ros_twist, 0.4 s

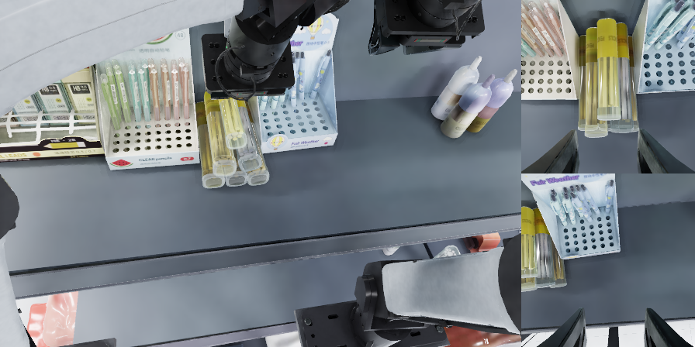R 265 -253 283, 45 -3 -89, -7 -100 -1, 43. L 294 -72 203, 49 3 -87, 2 -100 -2, 43. Camera -85 -10 546, 55 -16 -82, -17 -98 8

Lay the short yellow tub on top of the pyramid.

finished: true
